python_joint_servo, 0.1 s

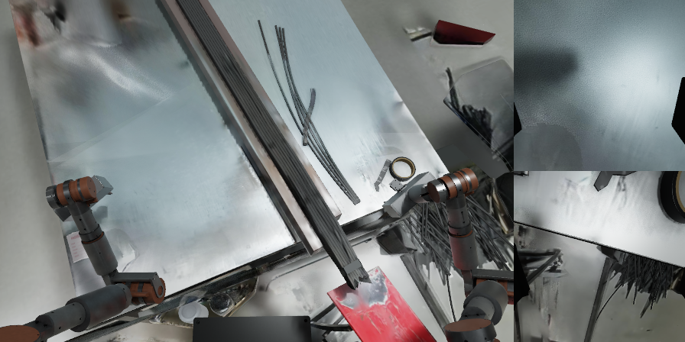R joints -79 52 104 -119 40 116 -20, 458 -459 123, 27 -2 -96, 60 -78 19, 72. L joints -114 -106 74 -119 24 119 -26, 466 461 124, 29 4 -96, 63 -76 16, 72. Camera 72 -30 1315, 37 0 -93, -2 -100 -1
right.servo_j([-1.377, 0.907, 1.811, -2.075, 0.706, 2.027, -0.340])
right.gripper.move(0.072)
left.servo_j([-1.992, -1.847, 1.291, -2.071, 0.416, 2.072, -0.451])
left.gripper.move(0.072)

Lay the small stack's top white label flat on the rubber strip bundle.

left.servo_j([-1.956, -1.832, 1.265, -2.087, 0.388, 2.104, -0.408])
